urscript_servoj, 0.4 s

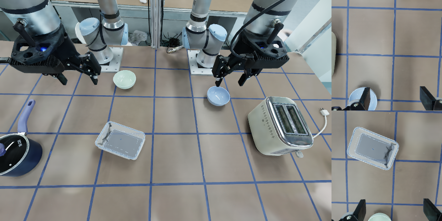R joints 92 -87 84 -89 -90 0, 517 -219 357, 0 0 -100, 5 -100 0, 88. L joints -89 -88 -92 -84 91 -1, 507 255 360, 9 2 -100, 6 -100 -2, 76. Camera 812 19 706, -50 6 -87, 2 100 6
servoj([1.6058, -1.5144, 1.4690, -1.5456, -1.5754, -0.0072]) # right
rq_move(0) # right
servoj([-1.5569, -1.5425, -1.5975, -1.4630, 1.5883, -0.0214]) # left
rq_move(35) # left

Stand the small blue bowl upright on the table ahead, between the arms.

servoj([-1.2980, -1.3074, -1.9483, -1.3756, 1.5103, 0.1387]) # left
rq_move(133) # left
